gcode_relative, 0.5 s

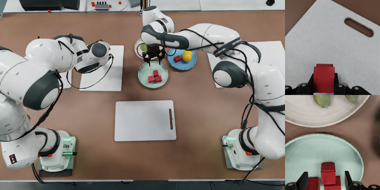R 487 -48 76, -34 -12 -93, 14 -99 7, 63. L 510 304 58, 36 21 -91, 51 -86 0, 32. Camera -92 26 1038, 36 1 -93, -1 -100 -1

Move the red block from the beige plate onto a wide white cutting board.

T1 G91 G1 X-14.7 Y-3.8 Z-7.1 A1.4 B4.7 C-1.2 S62.9
T2 G91 G1 X-1.1 Y-0.2 Z0.4 A-0.2 B0.2 C0.2 S0.5
